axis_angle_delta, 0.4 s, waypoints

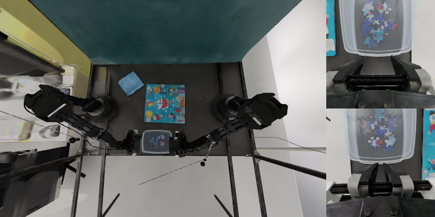R -236 -59 44, 1 52 -85, 100 -1 0, 8. L -229 158 39, -1 -51 -86, -100 3 -1, 63. Camera -156 -10 807, 20 2 -98, 0 -100 -2

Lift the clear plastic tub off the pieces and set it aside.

right position: 0.0 0.9 0.1; rotation: -0.32 -0.30 -0.90 0.4; gripper: 0.7
left position: 0.0 -1.0 0.5; rotation: -0.16 0.45 0.88 0.8
